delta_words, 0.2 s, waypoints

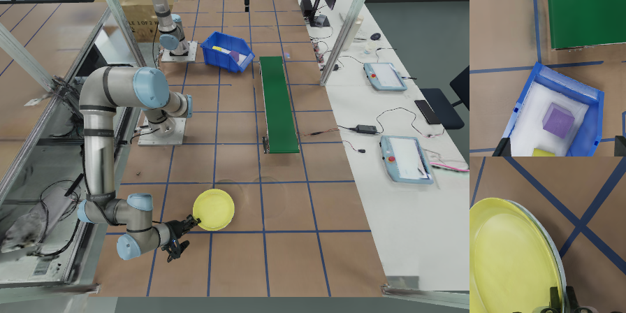R -176 901 191, 53 75 40, -60 66 -44, 9. L 62 603 1336, 3 100 -2, -6 -2 -100, 88. Camera 967, -1 87 50, 100 2 0

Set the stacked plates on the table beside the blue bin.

R right 88 up 25 away 67 ccw 6 tipleft 1 close 9
